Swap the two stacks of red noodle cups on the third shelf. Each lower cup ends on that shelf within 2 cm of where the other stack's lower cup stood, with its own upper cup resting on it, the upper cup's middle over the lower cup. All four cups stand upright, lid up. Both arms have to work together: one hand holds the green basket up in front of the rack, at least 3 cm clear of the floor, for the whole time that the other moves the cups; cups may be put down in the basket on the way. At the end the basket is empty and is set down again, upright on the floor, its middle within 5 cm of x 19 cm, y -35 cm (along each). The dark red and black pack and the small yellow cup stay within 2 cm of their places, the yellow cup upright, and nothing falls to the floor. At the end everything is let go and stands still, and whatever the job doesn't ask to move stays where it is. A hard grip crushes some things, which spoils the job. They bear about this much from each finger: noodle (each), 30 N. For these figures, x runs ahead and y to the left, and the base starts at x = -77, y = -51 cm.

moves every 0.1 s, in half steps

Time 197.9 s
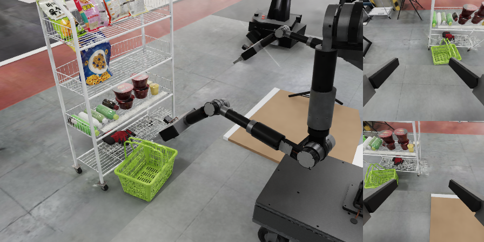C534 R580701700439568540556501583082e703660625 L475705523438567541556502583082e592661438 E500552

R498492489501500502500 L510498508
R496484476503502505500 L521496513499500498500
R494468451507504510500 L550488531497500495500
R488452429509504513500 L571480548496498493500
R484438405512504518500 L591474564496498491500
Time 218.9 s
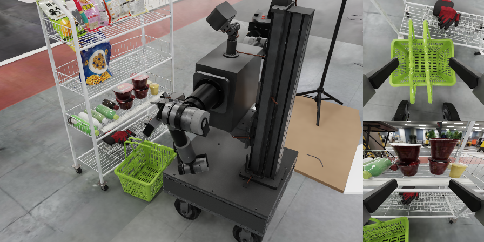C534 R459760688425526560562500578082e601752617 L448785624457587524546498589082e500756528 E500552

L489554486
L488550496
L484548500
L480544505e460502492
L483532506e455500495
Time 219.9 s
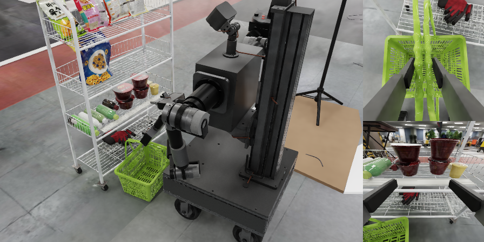C534 R458760688425526560562500578082e600752617 L444800625456587524546499589024e491758522 E500552

L500500500500500500491
L500500500500500500494
L500502500500500500494
L500500500500500500494
L500500500500500500504
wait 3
R488504500 L500488500
R477506500 L500476500
R453510500499500498500e462520546 L497450499
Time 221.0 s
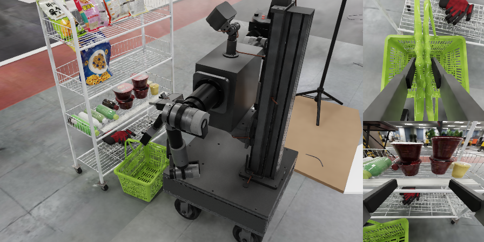C534 R456761687425527560562500578082e598752617 L443798624456587523546500589023e490758523 E500552

R434514500e444526562 L498430497
R427508502501498497500 L490436483e472496503
R427512502 L482450466e464502487
R428512501499500498500e434506549 L470464450
R430512500e435508563 L466476436
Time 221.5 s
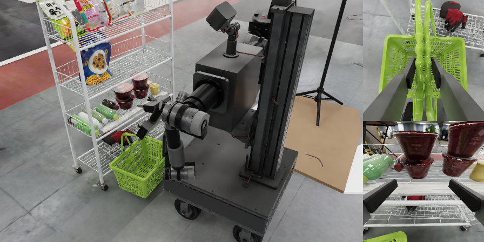C534 R436766688426530560563500578082e581756630 L439782615457587524546499589023e485758521 E500552

R445504503 L473486448
R464504503499500498500 L485494467
R484502500e483504529 L493496485
R496498500e496508528
hold
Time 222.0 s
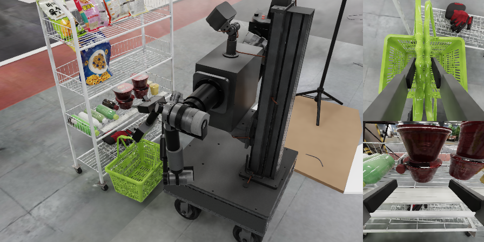C534 R430767688426531560562499578082e574756638 L436781609456587523546499589023e483759515 E500552

hold
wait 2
R491508505500500500495
R484514512499500498495
R472524524497500495500e469502549
R462530530497500495500e459500564
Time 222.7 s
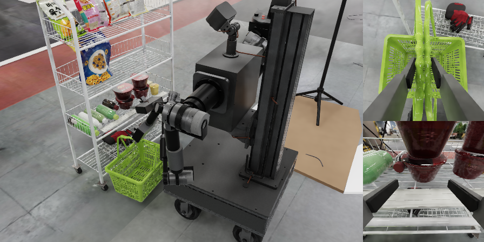C534 R425771691427533559562499578078e569756643 L436781609456587523546499589023e483759515 E500552

R458528535498500497500
R458530535497500495500
R465524528
R474516523e473494540
R477514521e477496544
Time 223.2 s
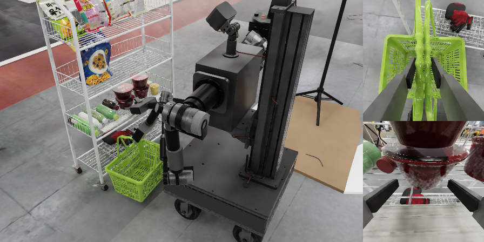C534 R416778698427536558562499578078e560754653 L436781609456587523546499589023e483759515 E500552

R478510522
R478506522501500502500
R478504522
R478502522501500502500
R479500524e480492533
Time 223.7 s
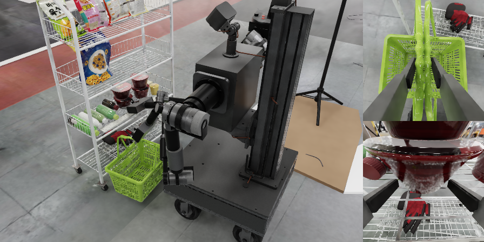C534 R410780703427536558562500578078e555751659 L436781609456587523546499589023e483759515 E500552

R479500524504500502500e481492535
R480498526
R483500522502500503500
R482500520504502507500
R484502519506500506500
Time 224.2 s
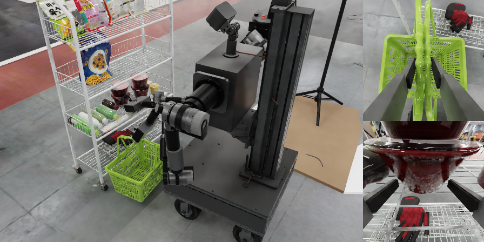C534 R405780710426531560563500578078e550749664 L436781609456587523546499589023e483759515 E500552

R484502516505500504500e486492523
R487500513e485490521
R487498510
R491498508
R492496507
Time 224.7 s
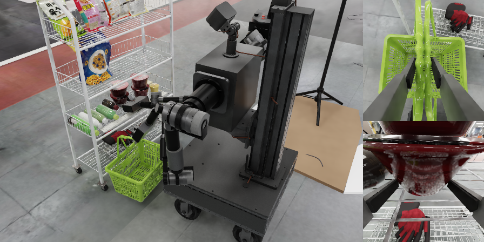C534 R402780712426529560563499578078e547747668 L436781609456587523546499589023e483759515 E500552

R492496507
R492496507
R494496506
R495496503
R497498502500500500495
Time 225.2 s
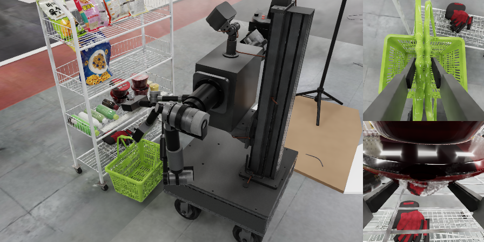C534 R401779714426529560563499578077e546746668 L436781609456587523546499589023e483759515 E500552

R498500501501500502495e500500512
R500500500501500502489e502500511
R500498500502498499495
R500500500500500500489
R501502502500500500489
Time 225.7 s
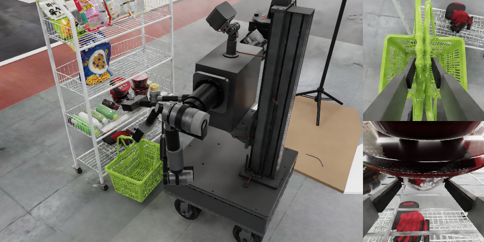C534 R401779714426528560563500578067e545746669 L436781609456587523546499589023e483759515 E500552

R500500500500500500489
R500500500500500500489
R500502500500500500489
R500498500500500500489
R500498500500500500489
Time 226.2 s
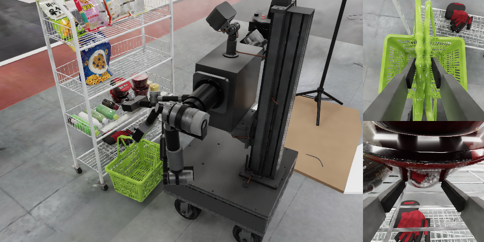C534 R401780713426529560563500578056e546746669 L436781609456587523546499589023e483759515 E500552

R499500503500500500489
R498500501500500500489
R499498503500500500489
R499498503500500500489
R499498503501500502489
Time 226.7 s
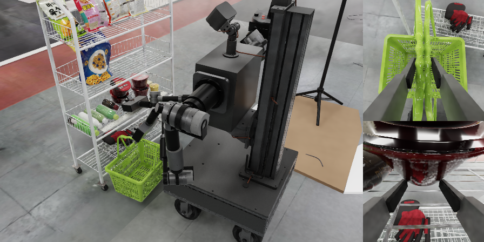C534 R401780713426530560563500578050e546746669 L436781609456587523546499589023e483759515 E500552

R499496503501500502489
R499498503502500499489
R499498503500500500489
R499496503500500500489
R500496504502500499489
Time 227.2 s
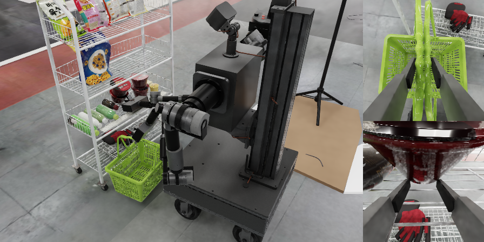C534 R401780713426530560563500578040e546746669 L436781609456587523546499589023e483759515 E500552

R501498502503500501489
R503498505503500501489
R503500501500500500489
R501498502500500500489
R500498504500500500489
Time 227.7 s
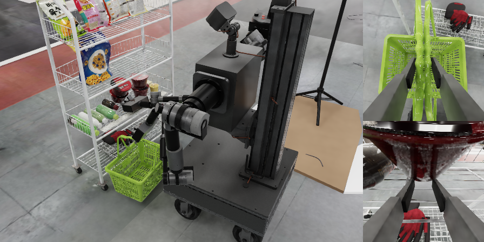C534 R402780712425529560563500578025e546746669 L436781609456587523546499589023e483759515 E500552

R500498504500500500489
R500498507500502500489
R501498502501500502490
R499496503501500502491
R500498504500500500495e493496500
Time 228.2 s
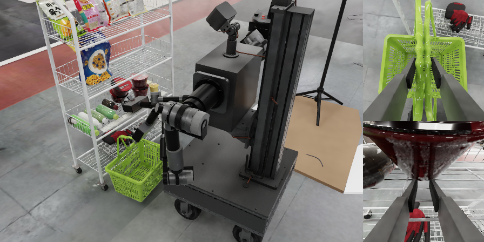C534 R402780712425529560563500578018e547746669 L436781609456587523546499589023e483759515 E500552

R499498503500500500495
R499498503500500500495e492496502
R499498503500500500505
hold
hold
hold
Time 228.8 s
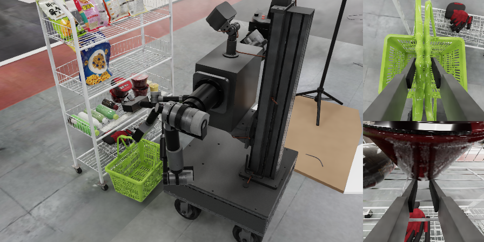C534 R402780712425529560562500578018e547746669 L436781609456587523546499589023e483759515 E500552

R499498503500500500514
R501498502500500500511
hold
hold
hold
hold
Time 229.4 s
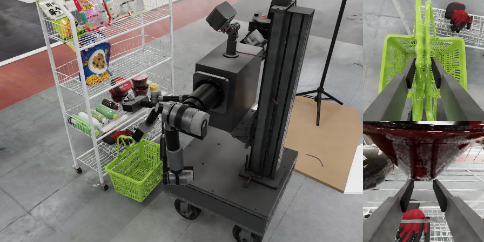C534 R402780712425529560562500578030e547746670 L436781609456587523546499589023e483759515 E500552

R499500503501502502510
R499500503501502502510
hold
hold
hold
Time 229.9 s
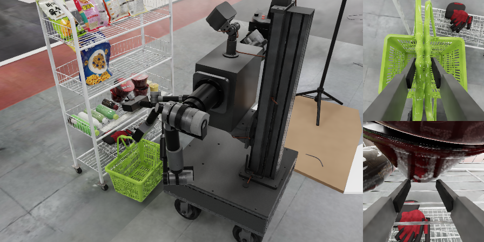C534 R402779713425528560563500578039e546746670 L436781609456587523546499589023e483759515 E500552

hold
R500500500500500500510
R500500500500500500510
hold
hold
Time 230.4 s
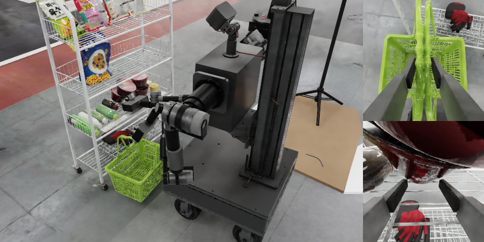C534 R402779713426528560563500578049e546746670 L436781609456587523546499589023e483759515 E500552

hold
hold
R500502500500500500511
R500500500500500500511
hold
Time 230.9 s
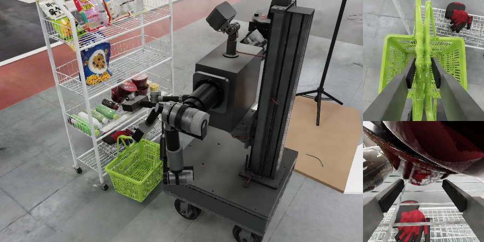C534 R402779713426528560563500578060e546746670 L436781609456587523546499589023e483759515 E500552

hold
hold
hold
R500502500500500500511
R500502500500500500511
